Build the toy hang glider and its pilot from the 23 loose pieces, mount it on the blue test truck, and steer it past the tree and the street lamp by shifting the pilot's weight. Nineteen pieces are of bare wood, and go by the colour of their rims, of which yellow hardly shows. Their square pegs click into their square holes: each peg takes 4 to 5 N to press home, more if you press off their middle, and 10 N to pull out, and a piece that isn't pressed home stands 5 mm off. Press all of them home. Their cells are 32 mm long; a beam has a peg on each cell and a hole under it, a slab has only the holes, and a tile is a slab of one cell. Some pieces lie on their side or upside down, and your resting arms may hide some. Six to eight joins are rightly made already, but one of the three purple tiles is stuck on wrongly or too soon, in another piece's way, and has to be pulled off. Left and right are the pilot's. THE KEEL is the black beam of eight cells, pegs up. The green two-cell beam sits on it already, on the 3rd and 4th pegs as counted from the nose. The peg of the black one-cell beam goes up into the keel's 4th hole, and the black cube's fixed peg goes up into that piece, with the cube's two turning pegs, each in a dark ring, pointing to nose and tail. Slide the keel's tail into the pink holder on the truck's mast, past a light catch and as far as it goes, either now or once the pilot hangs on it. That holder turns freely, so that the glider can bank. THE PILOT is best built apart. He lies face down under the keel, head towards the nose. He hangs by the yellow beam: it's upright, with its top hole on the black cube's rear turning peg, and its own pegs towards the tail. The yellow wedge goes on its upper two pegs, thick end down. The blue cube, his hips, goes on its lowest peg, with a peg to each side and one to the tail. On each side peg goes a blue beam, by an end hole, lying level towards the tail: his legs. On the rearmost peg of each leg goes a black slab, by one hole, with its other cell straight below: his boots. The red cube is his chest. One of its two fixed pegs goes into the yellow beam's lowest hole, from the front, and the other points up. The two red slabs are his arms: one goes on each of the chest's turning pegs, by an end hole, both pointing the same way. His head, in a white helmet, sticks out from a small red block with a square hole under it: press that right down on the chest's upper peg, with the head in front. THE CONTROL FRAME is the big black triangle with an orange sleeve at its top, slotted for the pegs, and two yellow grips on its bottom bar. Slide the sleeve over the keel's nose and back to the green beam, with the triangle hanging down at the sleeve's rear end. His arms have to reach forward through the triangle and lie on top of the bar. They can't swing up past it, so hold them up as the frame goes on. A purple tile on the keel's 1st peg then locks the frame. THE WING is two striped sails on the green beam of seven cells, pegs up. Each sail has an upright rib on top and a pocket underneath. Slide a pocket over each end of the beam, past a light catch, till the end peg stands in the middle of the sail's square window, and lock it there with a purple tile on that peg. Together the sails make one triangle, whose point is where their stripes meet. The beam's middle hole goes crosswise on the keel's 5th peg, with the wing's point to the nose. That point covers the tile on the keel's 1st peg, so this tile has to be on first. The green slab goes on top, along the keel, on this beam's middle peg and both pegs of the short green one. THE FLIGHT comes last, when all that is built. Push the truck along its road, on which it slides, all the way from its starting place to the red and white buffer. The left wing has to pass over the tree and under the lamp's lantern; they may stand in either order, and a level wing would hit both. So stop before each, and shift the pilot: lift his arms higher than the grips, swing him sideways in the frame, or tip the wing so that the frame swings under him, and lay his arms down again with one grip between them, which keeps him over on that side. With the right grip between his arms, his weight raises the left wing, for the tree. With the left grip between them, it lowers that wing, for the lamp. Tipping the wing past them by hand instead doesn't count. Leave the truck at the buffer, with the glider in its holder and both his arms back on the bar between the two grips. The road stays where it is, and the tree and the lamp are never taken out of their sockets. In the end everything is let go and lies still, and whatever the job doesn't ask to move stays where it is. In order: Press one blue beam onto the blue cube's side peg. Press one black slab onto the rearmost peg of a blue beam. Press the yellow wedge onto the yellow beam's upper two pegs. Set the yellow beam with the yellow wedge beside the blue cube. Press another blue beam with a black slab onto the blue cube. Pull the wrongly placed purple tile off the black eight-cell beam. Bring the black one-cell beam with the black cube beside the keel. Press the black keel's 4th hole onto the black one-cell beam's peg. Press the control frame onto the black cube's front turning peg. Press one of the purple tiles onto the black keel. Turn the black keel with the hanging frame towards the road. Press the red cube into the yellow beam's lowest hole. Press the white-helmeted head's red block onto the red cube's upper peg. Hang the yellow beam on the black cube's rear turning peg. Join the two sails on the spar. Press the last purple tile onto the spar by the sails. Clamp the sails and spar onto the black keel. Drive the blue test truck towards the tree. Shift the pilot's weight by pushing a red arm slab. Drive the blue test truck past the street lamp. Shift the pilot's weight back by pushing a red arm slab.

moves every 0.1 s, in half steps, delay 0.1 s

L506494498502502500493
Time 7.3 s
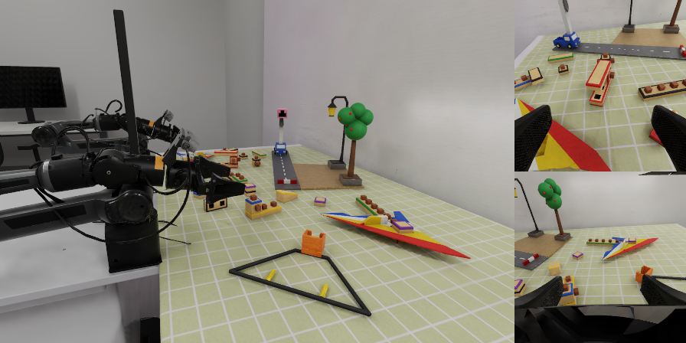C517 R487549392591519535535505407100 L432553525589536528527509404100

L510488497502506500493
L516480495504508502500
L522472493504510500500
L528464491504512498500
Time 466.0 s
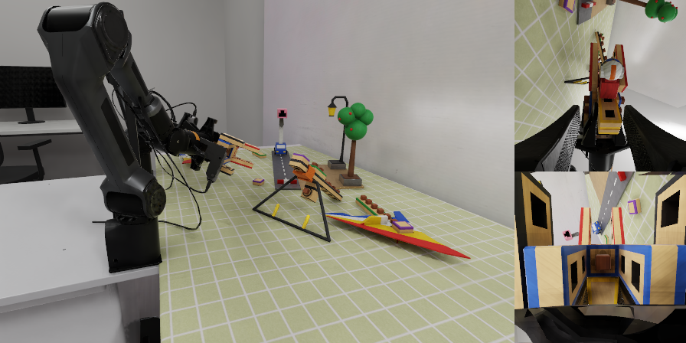C517 R471542454538521590464593493031 L454545473588524459534408518043

R564404429531530486490 L536502468500500508518
R568416425527532485490 L565494439494500508509
R570426420523536485490 L586494424491500510500
R574436416519540487490 L603492411488500509500
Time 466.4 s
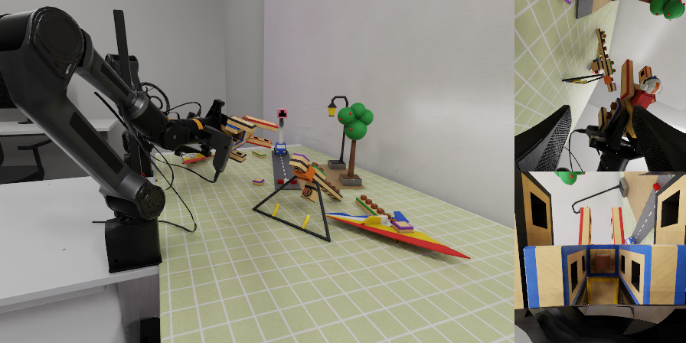C517 R483527442555503583472595516031 L461545467587527458537409519061

R575442414515540487490 L609492405486502507500
R577456412509542488490 L613490402482502505500
R577466414507542490490 L613492402482504503500
R574484416500542496490 L615490402480504501500
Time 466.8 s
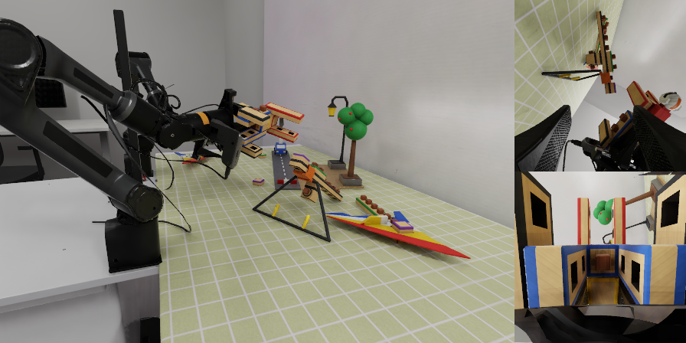C517 R496519427574493566483594529031 L479544450586527456541412526061

R576494416496542498490 L615490402478506501500
R578508416494544504490 L611490404478506499500
R583522414490544507490 L609488407478506497500
R576534422487538513490 L596490419480506495500
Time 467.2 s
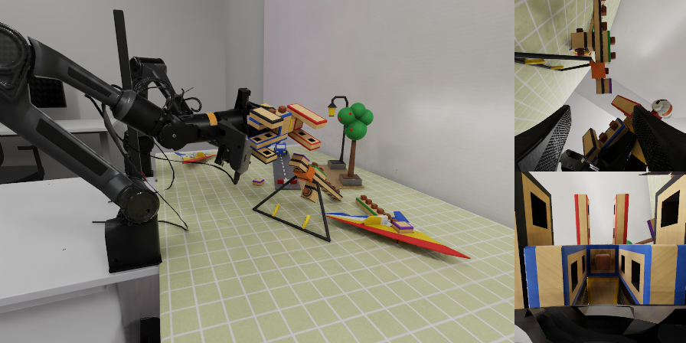C517 R509520412589494545490594531031 L498543433584521451541416535061

R572540426489534515490 L586490430482506495500
R557540443491526514490 L571494446488504497500
R544538458491520514490 L560496457490502497500
R527520479494510508490 L539498478
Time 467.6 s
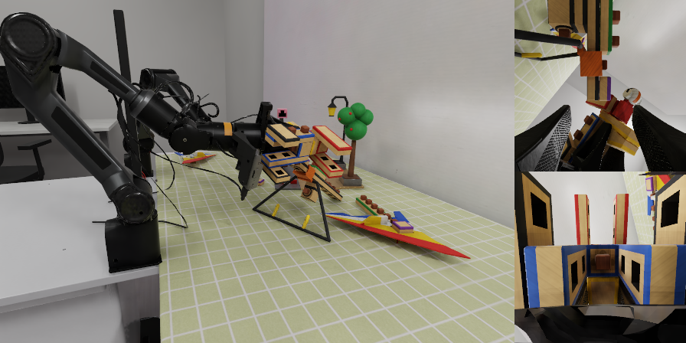C517 R520529400596507527485595528031 L512543421583514447540418541061

R514500491 L520498493
R508492498 L508498500
R504492502 L504496502
R504492504 L504494502
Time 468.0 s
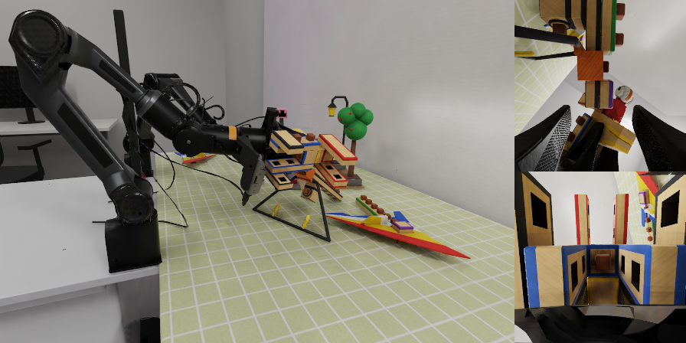C517 R522532398597510523484595528031 L515543419583513446540419542061

R504492504 L504494502
R504492504 L504494502
R504492504 L504496502
R504492504 L504496504
R504492504 L504496504
R502494504 L502498504
R502496504 L502498502
R502496502 L502498502
R502496504 L502496502
R502496502
R502496504
R502496504
R502496504
R502496504 L502498502
R502496504
R502496504
R502496504
R502496504
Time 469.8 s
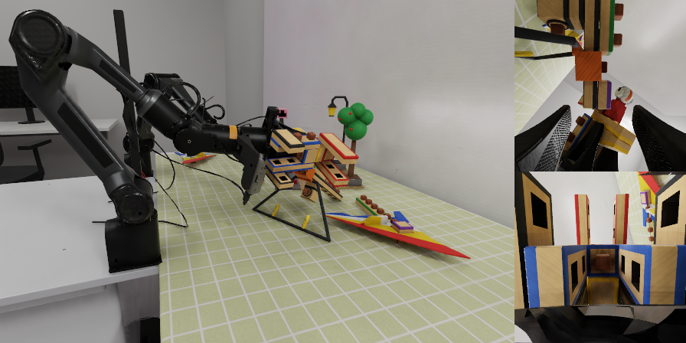C517 R523531398597509523484595528031 L515543419583513446540419543061

hold
hold
hold
hold
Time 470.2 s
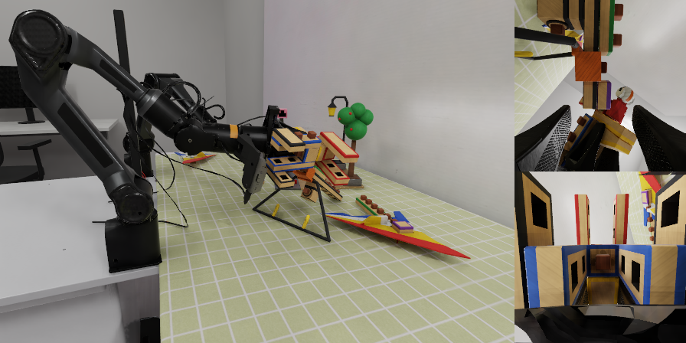C517 R523531398597509523484595527031 L516543419583513446540419543061

L504500496
L510502495
L514504491
L514508491504500500500
L514512491
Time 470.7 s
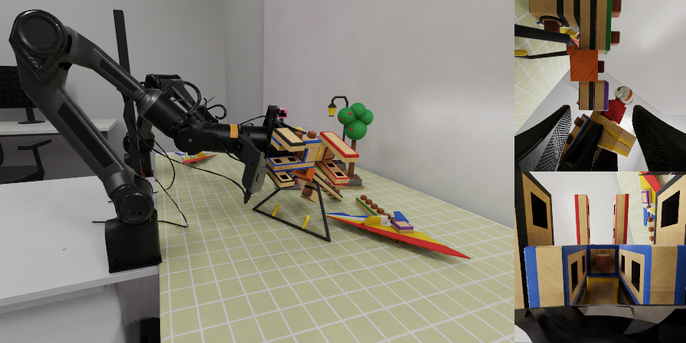C517 R523531398597510523484595527031 L517542418583512446540419543061

L514512491
L514512493
L514510493
L514510493
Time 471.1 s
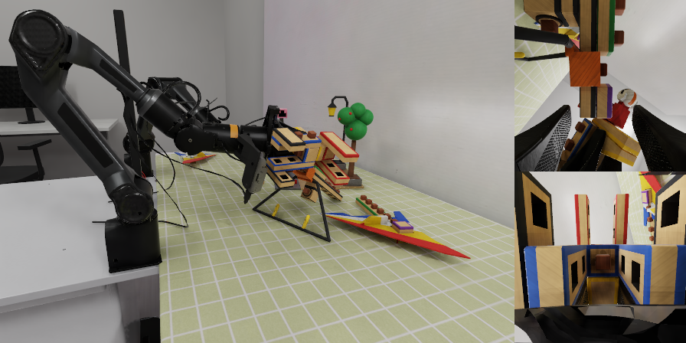C517 R523531398597510523484595527031 L519543416583513446540418542061

L514508491
L514508491
L514510493502498500500
L514510493
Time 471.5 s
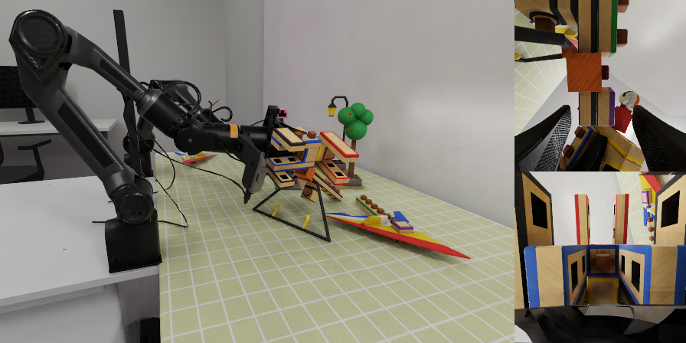C517 R523531398597510523484595527031 L522544414583512446539418542061

L514510493
L514508491
L514506491
L516506491
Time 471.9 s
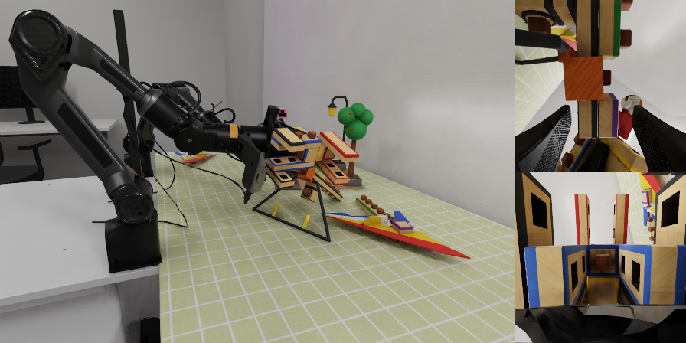C517 R523531398597510523484595527031 L524545413583512446539418542061

L512506495
L506508498502498502460
L502506500502498502460
L502506500502498502460
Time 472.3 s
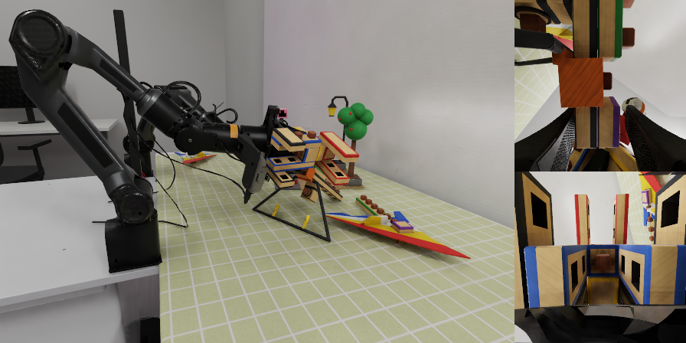C517 R523531398597510523484595527031 L526545412584513447539418541039

L500502500500500502469
L500502500500500502469
L500502500500500502469
L500502500
